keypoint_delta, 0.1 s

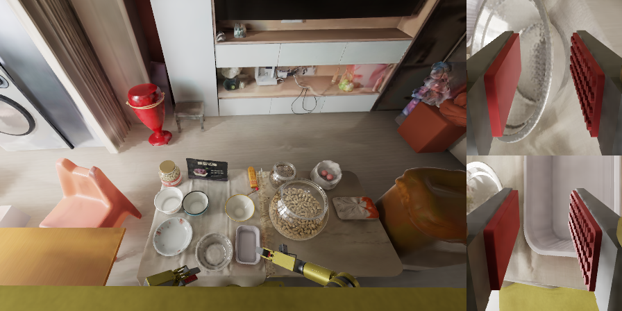R 124 893 255, -56 69 45, 76 65 -5, 27. L -151 928 178, 70 60 39, -33 75 -57, 27. Base. Camera 1022, 0 75 66, 100 0 0

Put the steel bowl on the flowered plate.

L504506502499505497502498502 B500500500
